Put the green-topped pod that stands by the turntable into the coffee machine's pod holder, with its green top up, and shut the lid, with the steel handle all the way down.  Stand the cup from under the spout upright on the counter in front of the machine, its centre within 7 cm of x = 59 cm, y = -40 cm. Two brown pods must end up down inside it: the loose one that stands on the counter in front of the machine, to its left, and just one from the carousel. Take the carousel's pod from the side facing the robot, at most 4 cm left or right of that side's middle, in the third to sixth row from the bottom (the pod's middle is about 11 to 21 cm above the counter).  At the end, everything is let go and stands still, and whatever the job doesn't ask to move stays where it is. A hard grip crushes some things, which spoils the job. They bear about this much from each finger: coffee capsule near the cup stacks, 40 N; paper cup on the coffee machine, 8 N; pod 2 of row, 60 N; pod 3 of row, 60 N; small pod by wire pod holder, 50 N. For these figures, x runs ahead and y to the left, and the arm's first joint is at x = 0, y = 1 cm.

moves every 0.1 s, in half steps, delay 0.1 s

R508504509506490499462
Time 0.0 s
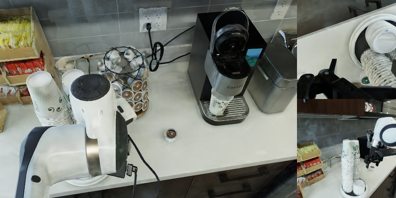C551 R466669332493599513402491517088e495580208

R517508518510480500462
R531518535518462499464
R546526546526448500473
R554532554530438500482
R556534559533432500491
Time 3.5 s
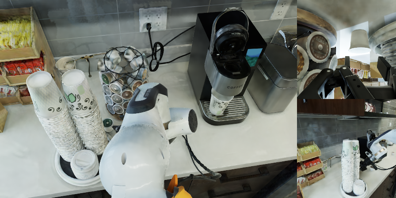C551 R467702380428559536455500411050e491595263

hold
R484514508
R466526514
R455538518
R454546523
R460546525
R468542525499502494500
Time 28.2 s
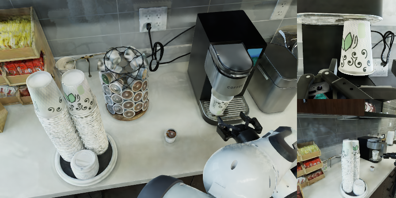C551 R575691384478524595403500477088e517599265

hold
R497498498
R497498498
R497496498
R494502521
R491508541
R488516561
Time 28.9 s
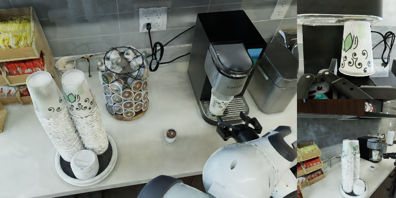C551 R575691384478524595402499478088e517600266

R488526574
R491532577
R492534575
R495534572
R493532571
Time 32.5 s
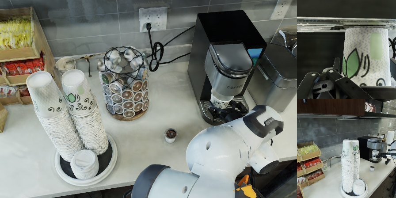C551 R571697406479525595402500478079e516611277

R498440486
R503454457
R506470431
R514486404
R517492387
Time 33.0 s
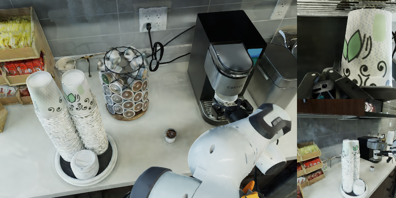C551 R573690402481523595402500480079e516607273

R528494382498494499500
R539494381501492498500
R550496384502492497500
R557498387502492497500
R556506399502492497500
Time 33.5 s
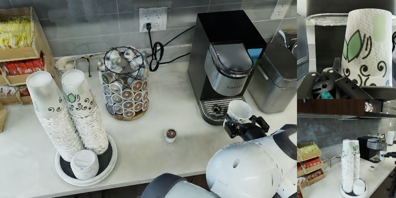C551 R584691383482525595402498482079e519601266

R550514410502490497500
R528532438502490497500
R510550465501490496500
R493558487501490496500
R486560499500490497500
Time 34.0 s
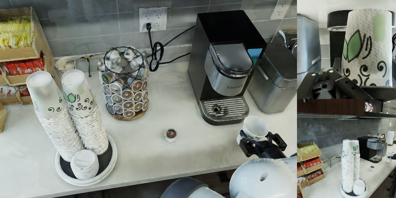C551 R593695368482524595402498482079e525601264

R486554505501492496500
R491548505502494497500
R494540508505496496500
R497538508505496496500
R501526508505496496500
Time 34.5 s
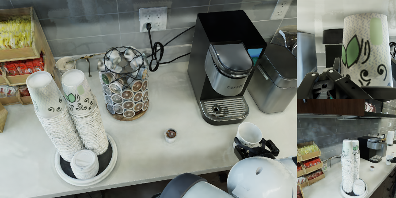C551 R590705368480526594402498479079e526605267

R504514508505496496500
R505504509507496498509
R505498509507496498509
R507498511507496498507
R505500509
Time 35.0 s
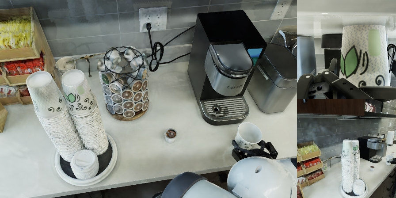C551 R590707368479526594402498479088e527606268

R505502506
R502504504
hold
hold
hold
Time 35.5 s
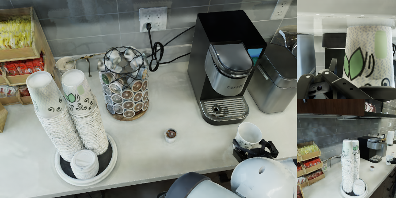C551 R591708369478524595403500477088e529607269

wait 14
R498496476
R500494452
R504488417
R509482391
R494438394
R474396409
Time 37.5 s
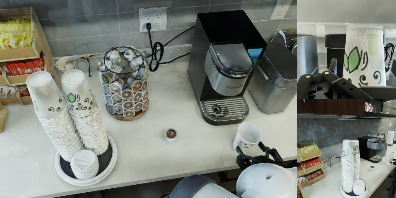C551 R593708359479524595402499479088e528604265

R440354441
R411330461
R373350487499494502466
R344376505500490503466
R322418521501486506468
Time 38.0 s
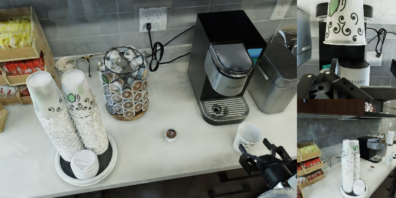C551 R583683352477521595403501476082e521590248

R313454532501484506477
R313474539499482504486
R320480545500484503495
R327478550503486502500
R330478553504488501500
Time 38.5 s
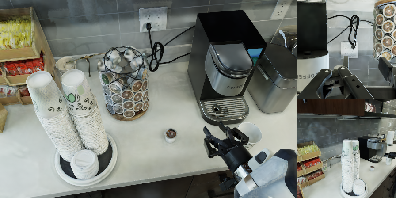C551 R548674361464518591407499463053e511583236

R331478551506488499500
R333478552506488499500
R343478555506486499500
R353480563506486499500
R382484568506488499500
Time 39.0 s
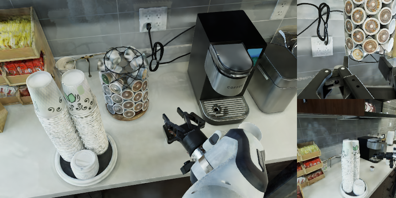C551 R514669371452512587412498452053e506582235

R407488577506490499500
R439498572504494498500
R460508568501496498500
R481512551
R495512536
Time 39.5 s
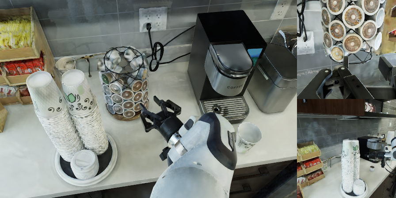C551 R496666380445508583416499445053e503583240

R502510527
R504506521
R505506519
R504506518
R502506517
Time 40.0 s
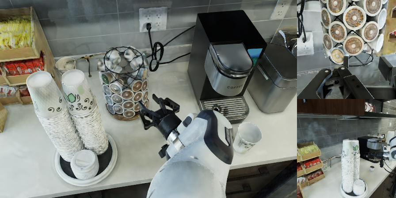C551 R496666382445508583416499445053e503584242

R500508513
R501506508
R500504503
hold
hold
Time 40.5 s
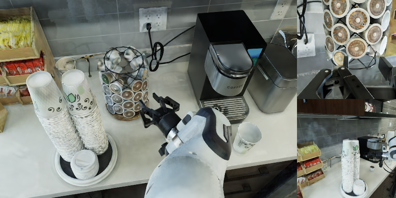C551 R496667384446509584416499446053e502585244

hold
R500496497
R500496497
R500496497
R500496497
R500496497
R500496497
R489500514
R481504531
R470508548500498500500
R468516561
R472522562
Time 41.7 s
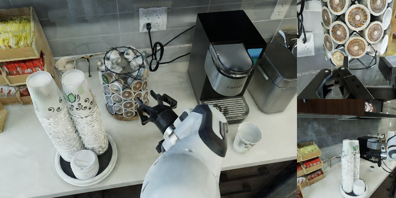C551 R493666387446508584416500446053e502585245

R476524560
R481522554
R484518551
R484514546
R487512543
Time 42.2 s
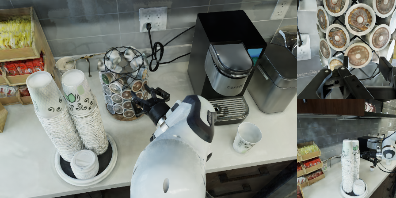C551 R488668395446509583416500445053e500588252

R491512534
R497514523
R501514516
R504514511
R503512510
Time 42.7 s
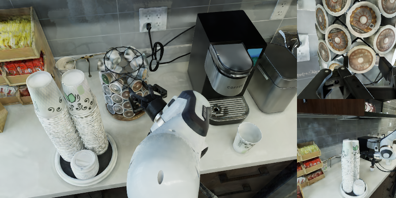C551 R486668399446509583416501445053e499589255

R503510510
R504510508
R502508507
R502504504
hold
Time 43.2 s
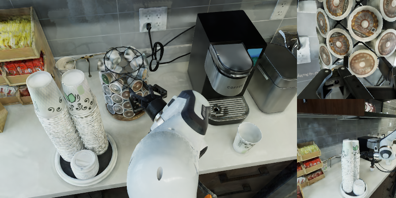C551 R486669400446509583416500445053e499590256

hold
R501496498
R502498497
R502498497
R502498497
hold
R500498497
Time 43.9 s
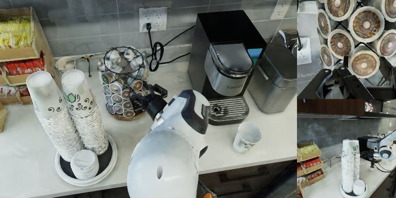C551 R487669400446509583416499446053e499590256

R498498496
R498498496
R498498496501498498486
R498498496501498498486
R498498496501498498488
R498498496
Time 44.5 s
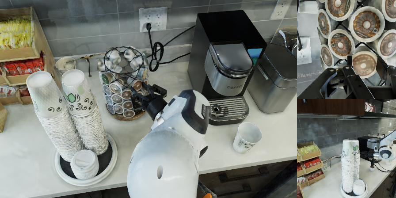C551 R487669400446509584416499446041e499590256

R498498496
R498498496
R498498496
R498498496
R498498496
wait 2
R498496493
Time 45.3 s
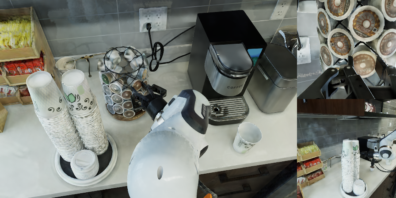C551 R487669400445509583416500445040e499590256

R496494489
R499490482
R504490475
R509490469
R515492464
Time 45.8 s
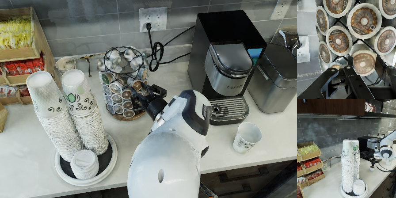C551 R487668399445509583417500445040e500589254

R521494460
R524496456
R528498451
R530500448
R538498438
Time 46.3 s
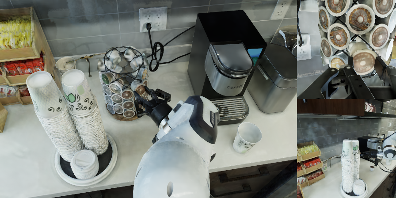C551 R491667392445509583417500445040e501587250

R544496430
R564490423492502497500
R584486418483504492500
R614476424465508480500
R640472434448512472500
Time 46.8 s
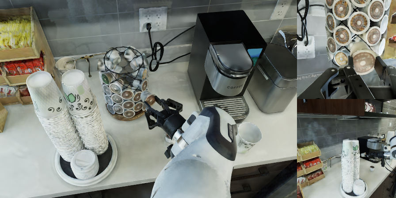C551 R501668380445515582417501444040e503584241

R657466445437516467500
R664466455434518464500
R670478467433520463500
R675494476433520463500
R678512486433520463500
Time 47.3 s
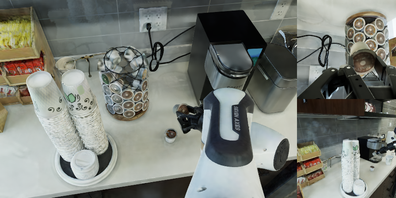C551 R530665366457559568415500447040e505581228

R682522494431520464500
R681532499429520465500
R684538501427518466500
R683542513429518468500
R680544523432518467500
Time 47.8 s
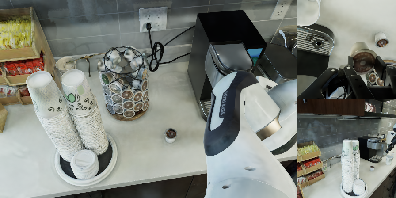C551 R561668357481591537411500454040e509583237

R660546538441516472500
R639548550450514476500
R605542554462512483500
R582534551471510485500
R551518545483506489500
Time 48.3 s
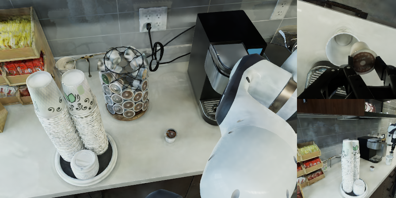C551 R587676357496600505408499460040e516594258

R528506539491504493500
R511498534496504495500
R505494529
R500496526
R500498523
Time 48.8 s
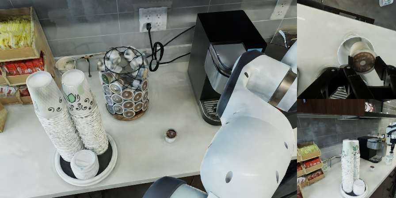C551 R591677359499600500408499461040e519600265

R500500523
R499502517
R499502512
R498500506
hold
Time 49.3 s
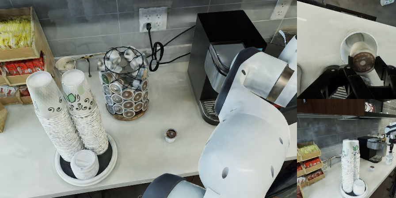C551 R592678362501600500407500462040e519602267

R497498498
R498498496
R497498498
R497500498
R494500498
R494500498
R494500498
R497500498
R496522499
R494544501
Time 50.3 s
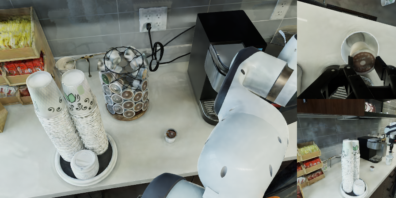C551 R592678363501600499407501462040e519602268

R495562504
R497570510
R500570513
R501566516
R501562516
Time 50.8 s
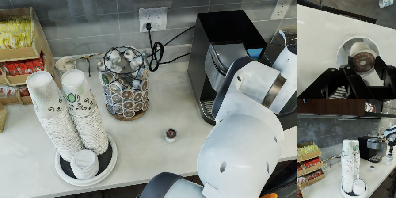C551 R591687361500600497407499463040e519603268

R502558517506498499500
R502554517506498499500
R503550515507498501500
R503536515507498501500
R503524515507498501500
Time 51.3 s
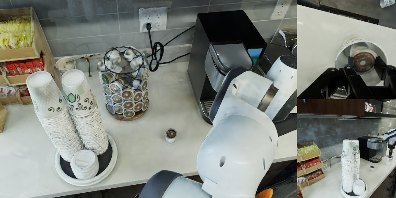C551 R591696361500600497407499463040e519604270

R503514515507498501500
R503510515507498501500
R503508515507498501505
R503508515506498499505
R504508511504498501505
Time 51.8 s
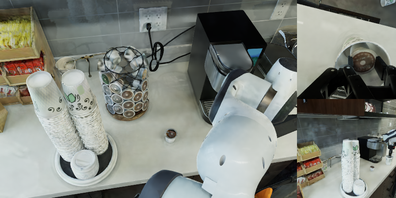C551 R591697362500600498407499463043e519605270

R505508506
R505506504
R503504502
hold
hold
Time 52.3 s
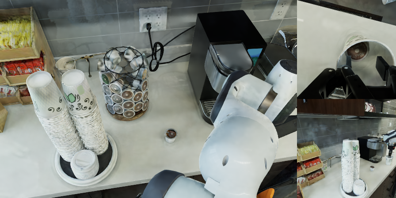C551 R591698363500600500407499463045e520605270

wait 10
R500488497
R500476497
R500450497
R498428493
R499406489
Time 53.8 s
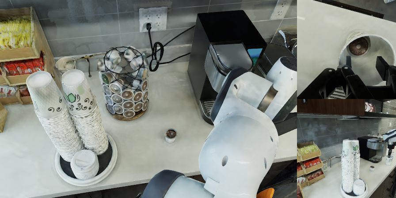C551 R591695365500600501408500462045e520605270

R498390483
R489400481
R480414480
R438456479497508498500
R398490479498512499500
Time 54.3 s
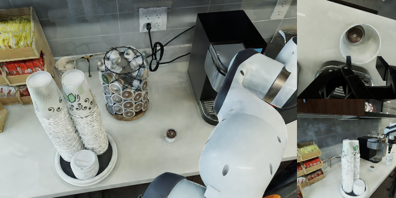C551 R590679366499600503408500461045e519602268

R355518478498514499500
R333532477500514497500
R324538475501514498523
R324540475501514498523
R330544477502514497521
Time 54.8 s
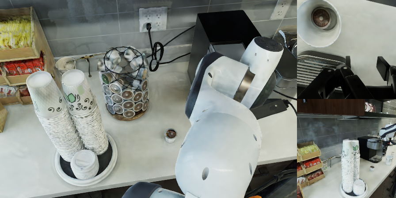C551 R564683369497600504406499467052e511596263

R337548482502512497512
R347548485502512497500
R359546486502510497500
R384538486502510494500
R404530486502508494500
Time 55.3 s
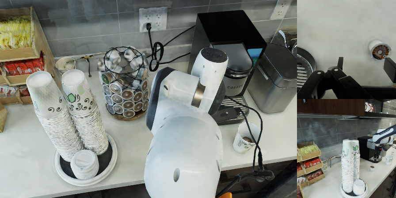C551 R533692372496600505404498472069e503592259

R431520484502508494500
R451512482501506496500
R476504479501504496500
R492498478501504496500
R499496479501504496500
